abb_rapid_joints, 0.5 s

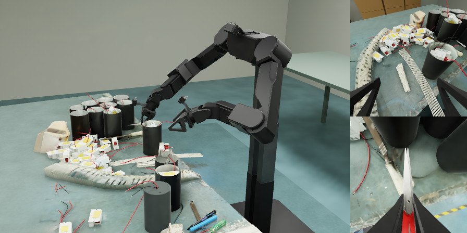R joints -31 47 59 -95 -68 -54 43, 445 -321 73, 44 -11 -89, -23 -97 1, 15. L joints 38 -39 -82 120 45 48 -23, 405 71 201, 78 -45 -44, -50 -87 0, 98. Camera 965 1698 866, -31 -89 -34, -94 33 0
T_ROB_R: MoveAbsJ [-30.8,46.7,58.8,-95.3,-68.1,-53.8,42.6], vmax, fine, tool0;
T_ROB_R: g_MoveTo 14.8;
T_ROB_L: MoveAbsJ [38.1,-39.1,-81.8,119.8,45.2,48.2,-22.6], vmax, fine, tool0;
T_ROB_L: g_MoveTo 98.4;

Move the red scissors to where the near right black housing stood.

T_ROB_R: MoveAbsJ [-29.8,46.8,55.6,-85.9,-70.2,-44.5,39.3], vmax, fine, tool0;
T_ROB_R: g_MoveTo 0.0;
T_ROB_L: g_MoveTo 100.0;
